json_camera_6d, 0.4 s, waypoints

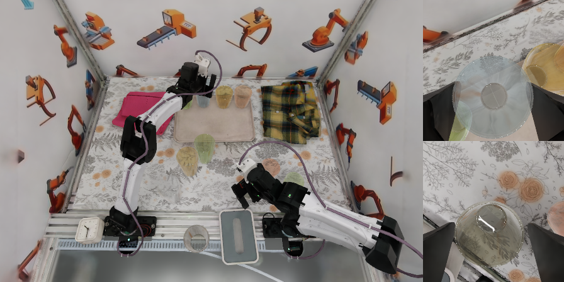R 141 187 904, -41 -6 91, 76 -56 31, 95. L -36 -256 1064, 37 -48 79, 91 37 -19, 84. Camera 946, 0 -48 -88
{"right": {"position": [0.141, 0.187, 0.904], "rotation": [-0.495, -0.823, -0.277, 0.764, -0.565, 0.313], "gripper": 0.095}, "left": {"position": [-0.036, -0.256, 1.064], "rotation": [0.203, -0.791, -0.577, 0.907, 0.373, -0.193], "gripper": 0.084}}

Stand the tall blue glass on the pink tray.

{"right": {"position": [0.139, 0.186, 0.902], "rotation": [-0.489, -0.822, -0.293, 0.760, -0.566, 0.319], "gripper": 0.095}, "left": {"position": [-0.036, -0.254, 1.066], "rotation": [0.204, -0.796, -0.571, 0.905, 0.375, -0.199], "gripper": 0.043}}
